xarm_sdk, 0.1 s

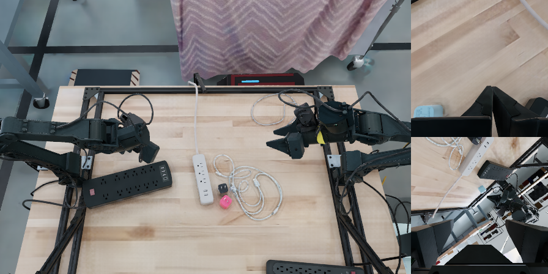R 41 -176 255, 13 86 -49, -70 43 57, 80. L 103 229 122, 47 -30 -83, -56 -83 -2, 0. Camera -327 31 1037, 43 -1 -90, -1 -100 1
right.set_servo_cartesian([41.0, -175.7, 255.2, 130.6, 41.4, -159.2])
right.set_gripper_position(850)
left.set_servo_cartesian([102.9, 229.4, 121.9, -178.9, -33.8, -34.6])
left.set_gripper_position(0)

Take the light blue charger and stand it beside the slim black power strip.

right.set_servo_cartesian([42.5, -176.4, 262.9, 129.9, 44.3, -159.3])
left.set_servo_cartesian([103.0, 236.5, 121.1, -178.9, -33.8, -34.3])
left.set_gripper_position(426)
